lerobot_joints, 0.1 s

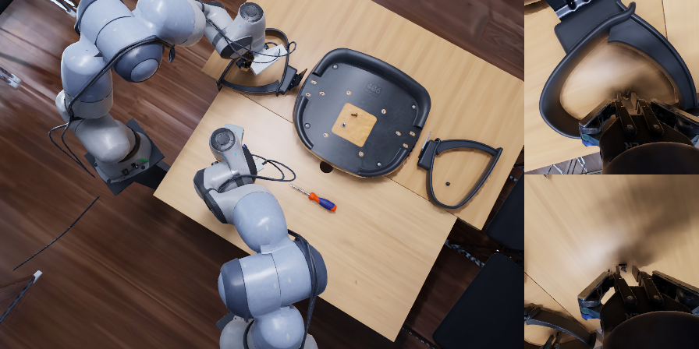R joints 40 25 22 -125 -17 148 -6, 252 109 39, 0 0 -100, -99 16 0, 34. L joints 0 25 -3 -125 3 149 -94, 551 355 20, -2 0 -100, -100 2 2, 29. Camera 180 -145 1347, 10 11 -99, 77 -64 0
{"right_j1.pos": 40.1, "right_j2.pos": 25.2, "right_j3.pos": 22.3, "right_j4.pos": -124.9, "right_j5.pos": -16.9, "right_j6.pos": 147.8, "right_j7.pos": -6.1, "right_grip.pos": 39, "left_j1.pos": 0.1, "left_j2.pos": 25.0, "left_j3.pos": -3.5, "left_j4.pos": -125.3, "left_j5.pos": 3.1, "left_j6.pos": 149.4, "left_j7.pos": -94.4, "left_grip.pos": 32}

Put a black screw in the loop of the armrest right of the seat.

{"right_j1.pos": 41.3, "right_j2.pos": 27.5, "right_j3.pos": 20.7, "right_j4.pos": -124.6, "right_j5.pos": -19.1, "right_j6.pos": 149.7, "right_j7.pos": -4.2, "right_grip.pos": 38, "left_j1.pos": 0.5, "left_j2.pos": 24.8, "left_j3.pos": -3.6, "left_j4.pos": -125.3, "left_j5.pos": 2.9, "left_j6.pos": 150.2, "left_j7.pos": -93.9, "left_grip.pos": 31}
